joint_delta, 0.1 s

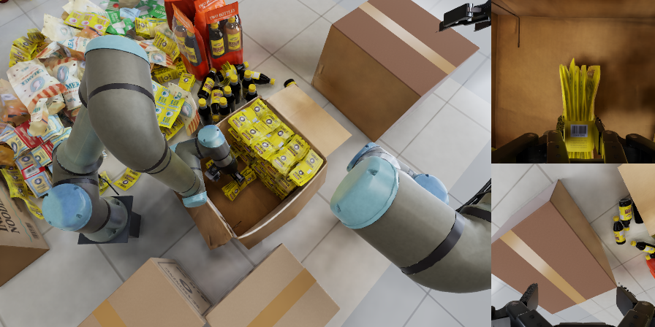R joints 46 -127 111 -96 -69 -41, 379 -537 619, 49 2 -87, -2 100 1, 88. L joints 12 -49 132 -186 -104 -32, 168 35 71, -19 -25 -95, 70 65 -31, 33. Camera -163 5 1120, 36 -1 -93, -3 -100 -1

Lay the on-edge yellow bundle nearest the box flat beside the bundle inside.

L512488505511497513501
